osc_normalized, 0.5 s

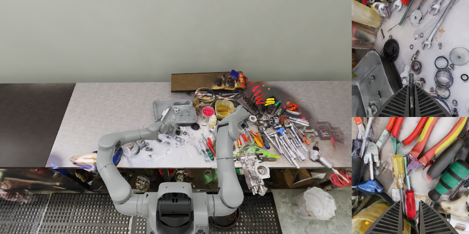R 664 -409 75, 32 1 -95, -65 74 -21, 29. L 603 -9 89, 40 -34 -85, -77 37 -52, 7. Camera -126 -15 1429, 53 2 -84, 1 -100 -2

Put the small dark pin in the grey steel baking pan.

[0.056, 0.009, -0.149, -0.026, 0.000, 0.058, 0.51, 0.360, -0.055, 0.022, -0.209, -0.061, 0.442, 1.00]
